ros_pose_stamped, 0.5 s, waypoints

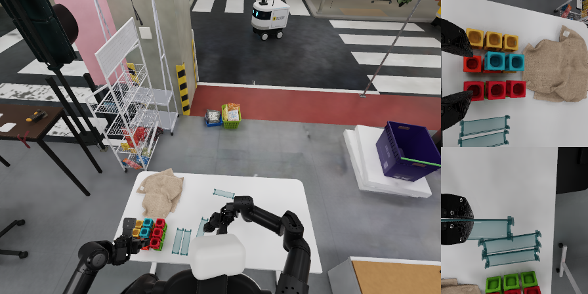R 389 88 64, -12 54 -83, 14 84 52, 2. L 279 398 176, 50 0 -87, -1 -100 0, 52. Camera -74 -26 1335, 66 4 -75, 8 -100 1
right_pose: {position: {x: 0.3887, y: 0.0876, z: 0.0643}, orientation: {x: -0.052, y: -0.956, z: -0.278, w: 0.077}}
right_gripper: {position: 0.0023}
left_pose: {position: {x: 0.2786, y: 0.3980, z: 0.1758}, orientation: {x: -0.966, y: 0.005, z: -0.259, w: 0.001}}
left_gripper: {position: 0.0518}

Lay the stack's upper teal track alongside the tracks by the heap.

right_pose: {position: {x: 0.3345, y: 0.1198, z: 0.0220}, orientation: {x: 0.022, y: -0.956, z: -0.276, w: 0.096}}
right_gripper: {position: 0.0000}
left_pose: {position: {x: 0.2785, y: 0.3979, z: 0.1756}, orientation: {x: -0.966, y: 0.005, z: -0.259, w: 0.001}}
